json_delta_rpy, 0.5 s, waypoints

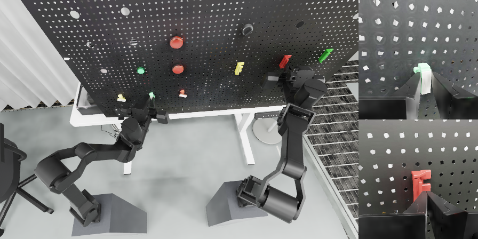R 377 -464 318, 98 -18 2, -18 -98 -1, 0. L 387 39 182, 95 -32 4, -32 -95 5, 13. Camera -100 -49 836, 50 -2 -86, -9 -100 -2

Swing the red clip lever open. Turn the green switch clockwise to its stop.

{"right": {"position": {"x": -24.3, "y": -30.0, "z": 2.6}, "rotation": {"roll": -0.1, "pitch": -0.1, "yaw": -4.6}}, "left": {"position": {"x": -0.2, "y": -0.6, "z": 0.7}, "rotation": {"roll": 10.9, "pitch": -4.0, "yaw": 0.3}, "grip": 0.26}}
